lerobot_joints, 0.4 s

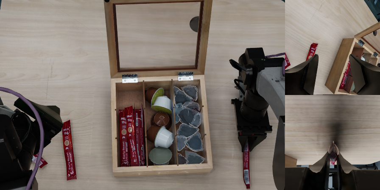R joints 4 123 81 -65 -1 4, 280 -204 11, -29 -1 -96, 0 -100 1, 12. L joints 16 52 39 -23 10 -35, 289 261 181, 81 6 -58, 44 -72 54, 60. Camera 48 45 1058, 32 1 -95, 3 -100 0
{"right_j1.pos": 4.3, "right_j2.pos": 122.9, "right_j3.pos": 81.0, "right_j4.pos": -65.0, "right_j5.pos": -0.5, "right_j6.pos": 4.3, "right_grip.pos": 14, "left_j1.pos": 15.8, "left_j2.pos": 52.0, "left_j3.pos": 39.2, "left_j4.pos": -22.9, "left_j5.pos": 9.7, "left_j6.pos": -35.1, "left_grip.pos": 69}

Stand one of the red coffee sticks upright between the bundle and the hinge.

{"right_j1.pos": 7.5, "right_j2.pos": 108.9, "right_j3.pos": 84.8, "right_j4.pos": -72.4, "right_j5.pos": -0.1, "right_j6.pos": 6.5, "right_grip.pos": 10, "left_j1.pos": 15.8, "left_j2.pos": 52.0, "left_j3.pos": 39.2, "left_j4.pos": -22.9, "left_j5.pos": 9.7, "left_j6.pos": -35.1, "left_grip.pos": 69}
